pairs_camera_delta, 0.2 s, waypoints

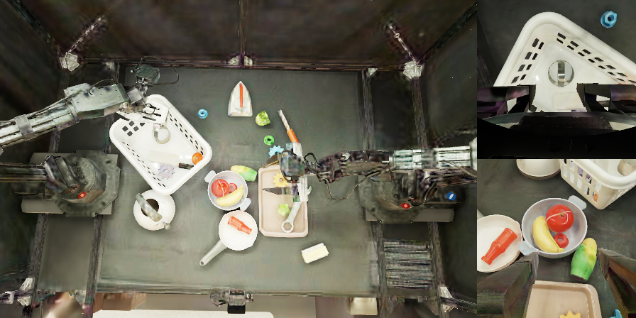R 72 52 869, -85 18 50, -10 -98 19, 52. L -256 -110 920, 2 9 100, 96 27 -4, 51. Camera 1013, 1 -25 -97

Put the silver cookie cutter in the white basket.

R: position x=+0 y=+0 z=+0 | L: position x=+5 y=-4 z=-7 rotation rx=+0.5 ry=+1.2 rz=+0.2 grip=+1
